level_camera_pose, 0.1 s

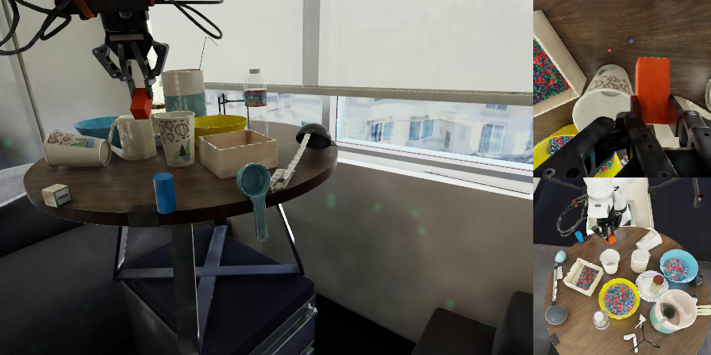R -251 65 650, 1 99 15, -100 2 -5, 28. Camera 234, -1 36 93, 100 3 0
R437516412501599515400502495028

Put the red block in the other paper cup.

R442509419500593536400501499001
